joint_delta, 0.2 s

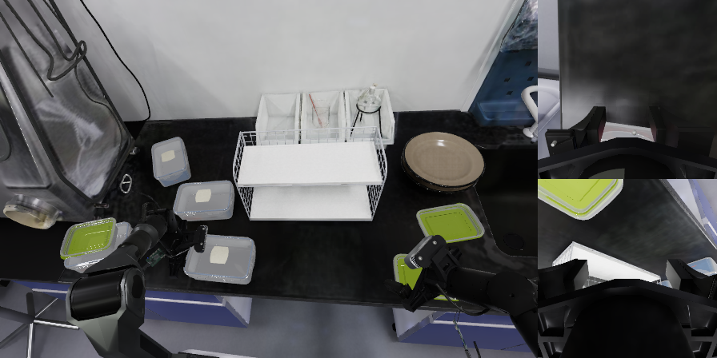R joints 4 65 -38 40 45 -65, 247 -186 162, 42 48 -77, -72 69 3, 86. L joints 16 102 -58 5 51 95, 289 399 32, -2 6 -100, 99 13 -1, 50. Camera 3 5 813, 59 18 -79, 12 -98 -13

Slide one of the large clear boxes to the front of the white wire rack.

L414498509494498419499
